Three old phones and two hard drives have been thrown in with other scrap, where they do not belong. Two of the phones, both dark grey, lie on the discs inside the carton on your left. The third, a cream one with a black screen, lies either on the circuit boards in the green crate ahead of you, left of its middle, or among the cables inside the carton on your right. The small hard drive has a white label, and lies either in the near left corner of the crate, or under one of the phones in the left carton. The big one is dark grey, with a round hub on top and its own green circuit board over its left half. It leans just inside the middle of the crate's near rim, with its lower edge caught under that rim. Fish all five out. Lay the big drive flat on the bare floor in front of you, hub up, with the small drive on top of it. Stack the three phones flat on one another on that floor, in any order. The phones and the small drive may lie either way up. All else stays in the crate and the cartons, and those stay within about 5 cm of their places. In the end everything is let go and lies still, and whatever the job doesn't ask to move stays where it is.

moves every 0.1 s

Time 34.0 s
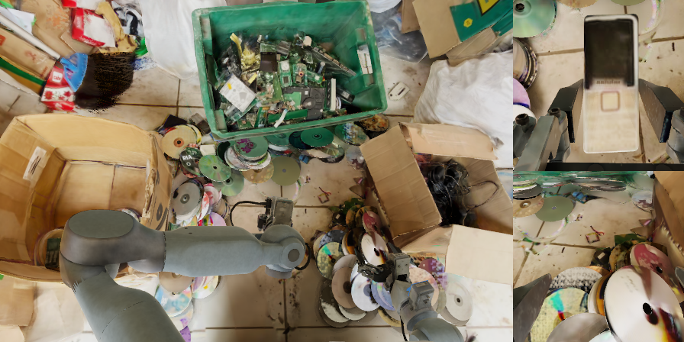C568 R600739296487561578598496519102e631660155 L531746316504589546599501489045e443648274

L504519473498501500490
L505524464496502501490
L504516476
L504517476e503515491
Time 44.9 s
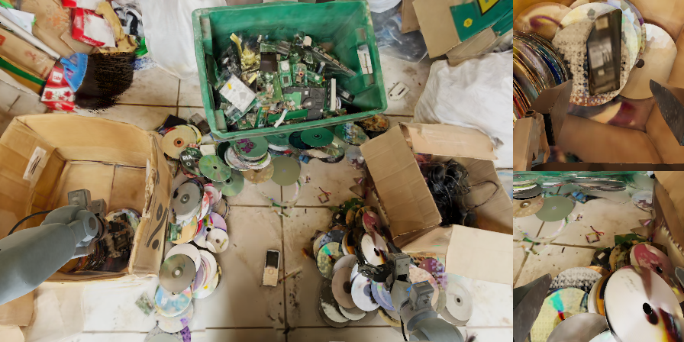C568 R600739296487561578598496519102e631660155 L415754305495598518598501522065e413603243

hold
hold
hold
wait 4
L499509503499499501500
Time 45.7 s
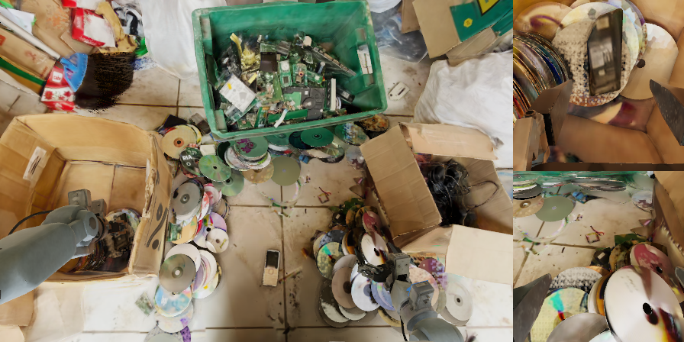C568 R600739296487561578598496519102e631660155 L415755306495598518597501522065e414604245

L498517507498499501500
L496526509496500501500
L493531509496500502500
L493529506497501502500
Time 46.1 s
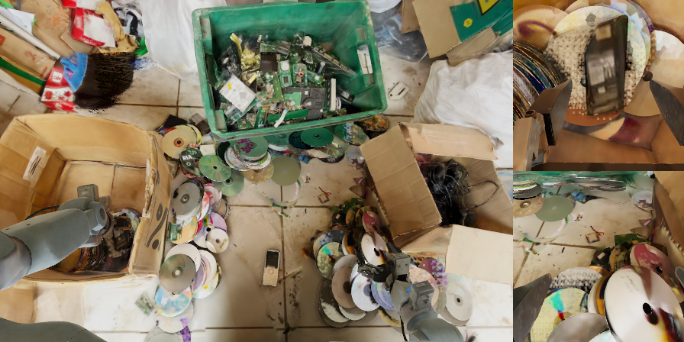C568 R600739296487561578598496519102e631660155 L414765310494599513597503522065e419609257

L495526503
L495521501e505519507
L497517501e503516503
L498512500
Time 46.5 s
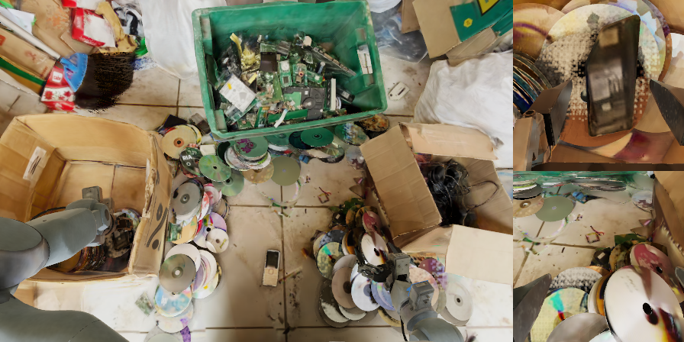C568 R600739296487561578598496519102e631660155 L413772311493599513597504522065e421616261

L499508500
L500505501
L500503501
L500502500500500500460
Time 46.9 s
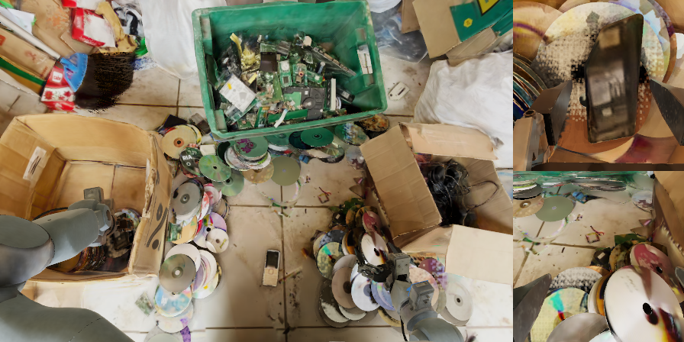C568 R600739296487561578598496519102e631660155 L413775311493599512597504522060e422618263

L500501500500500500460
L500500500500500500460
L500500500500500500460
L500500500500500500460
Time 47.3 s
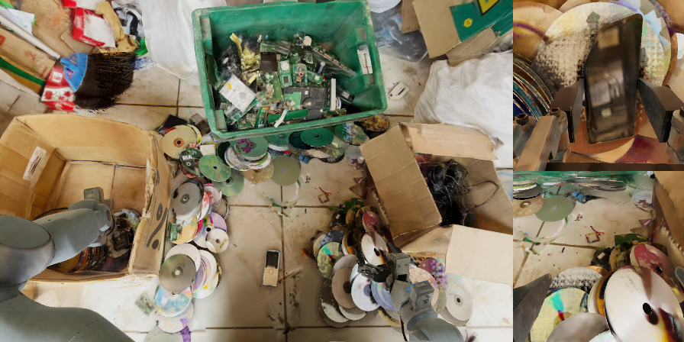C568 R600739296487561578598496519102e631660155 L413775311493599512597504522045e422618263

L500500500500500500460
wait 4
L500494499
L501489499
L501480497
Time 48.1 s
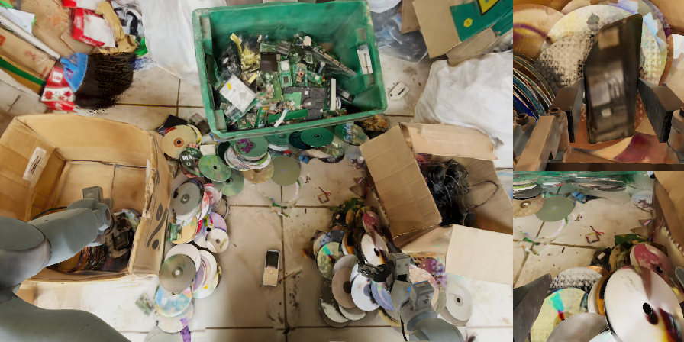C568 R600739296487561578598496519102e631660155 L413773311493599513597504522045e422617262

L502474496
L503464496
L505458497501502499490e481477463
L508458505502509498490e483480464
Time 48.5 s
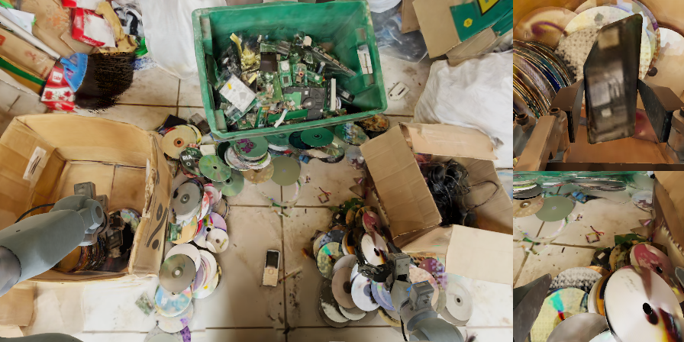C568 R600739296487561578598496519102e631660155 L413758309493599512598505519045e415607250

L512460512503514497490
L513462516504516498490
L510465513503516498490
L511466512503516498490
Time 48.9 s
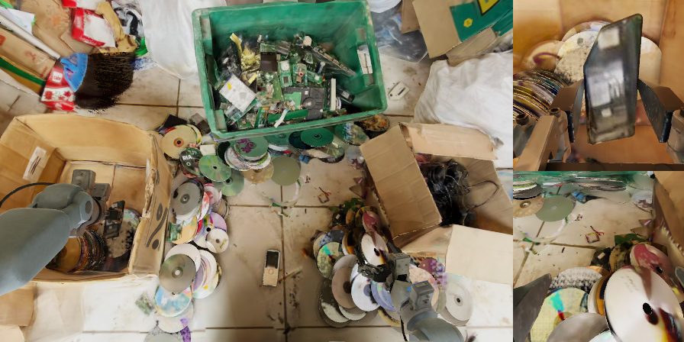C568 R600739296487561578598496519102e631660155 L417743314499598517600502495045e412601241

L509466514503516498490
L510466513503516498490e500483492
L508466514503515498490e502481495
L508466514503516499490
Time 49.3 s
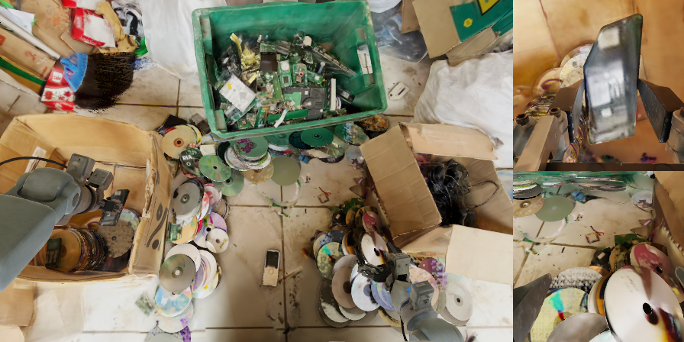C568 R600739296487561578598496519102e631660155 L421730319506598521596500471045e412595237

L507466514503516499490
L509466513503516498490
L508465514504516498490e508474505
L502479510502509500490e507479507
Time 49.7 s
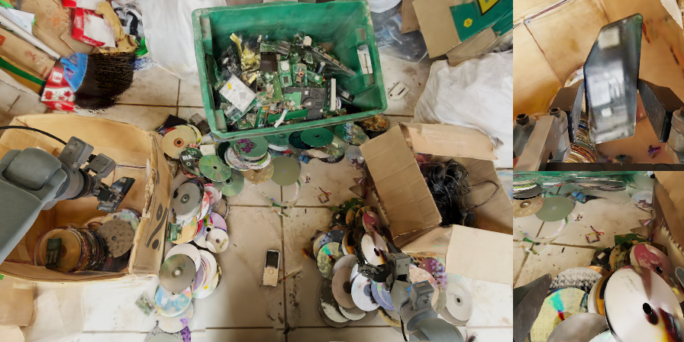C568 R600739296487561578598496519102e631660155 L425717325514596523587499451045e413589236

L496493503
L498501497
hold
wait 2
L504489503502500498490
